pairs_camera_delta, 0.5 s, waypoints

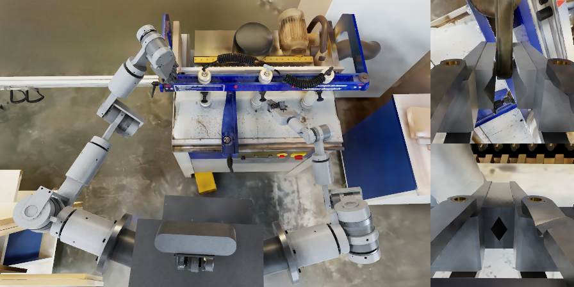R 274 -204 1316, -27 -51 82, 96 -14 23, 0. L -175 -275 1109, 7 12 99, 37 -92 9, 12. Camera 1279, 2 -31 -95

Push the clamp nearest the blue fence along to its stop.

R: position x=-7 y=-25 z=+7 rotation rx=+0.1 ry=+0.2 rz=-0.3 | L: position x=+0 y=+0 z=+0 grip=-12
